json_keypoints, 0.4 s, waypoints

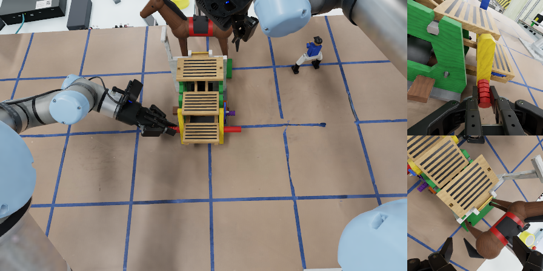R 700 -50 283, 27 21 -94, 63 70 34, 87. L 524 109 60, -25 -86 -45, -90 3 44, 20. Camera 175 -20 791, 40 4 -91, -2 -100 -5
{"right": {"points": [668.5, -75.6, 396.3, 666.8, -87.7, 265.6, 734.2, -13.0, 301.4]}, "left": {"points": [553.5, 212.3, 113.2, 505.7, 109.8, 68.5, 541.7, 108.5, 50.9]}}

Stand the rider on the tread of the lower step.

{"right": {"points": [669.6, -78.0, 394.6, 668.7, -91.0, 263.7, 735.5, -14.9, 299.9]}, "left": {"points": [554.1, 213.3, 110.4, 515.3, 110.5, 61.1, 533.2, 109.9, 52.3]}}
